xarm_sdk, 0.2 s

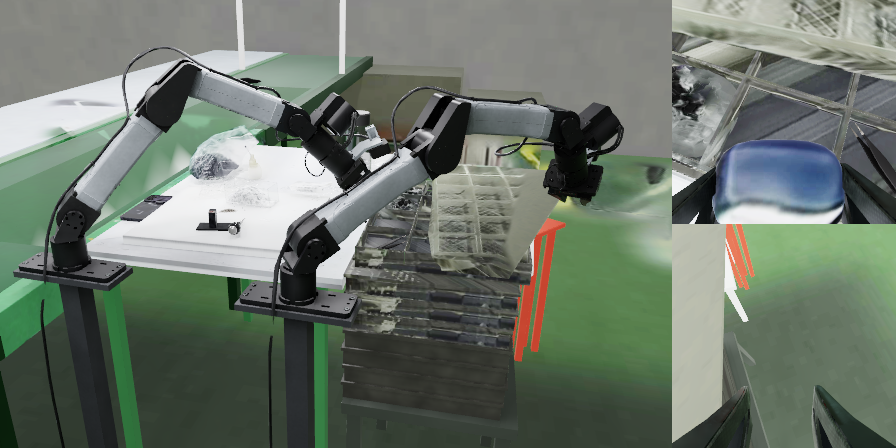R 415 -705 119, 65 -20 -74, -29 -96 0, 38. L 333 -292 116, 29 -66 -69, -91 -40 0, 65. Camera -901 -545 552, 89 25 -37, 27 -96 1
right.set_servo_cartesian([415.0, -705.4, 119.3, 179.7, -42.5, -17.0])
right.set_gripper_position(330)
left.set_servo_cartesian([332.5, -291.8, 116.1, -179.9, -46.3, -66.2])
left.set_gripper_position(564)

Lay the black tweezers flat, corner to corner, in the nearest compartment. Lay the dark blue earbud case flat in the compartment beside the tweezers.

right.set_servo_cartesian([418.0, -701.4, 112.9, 180.8, -42.1, -16.8])
right.set_gripper_position(332)
left.set_servo_cartesian([334.3, -293.6, 107.7, -180.2, -45.6, -65.3])
left.set_gripper_position(208)
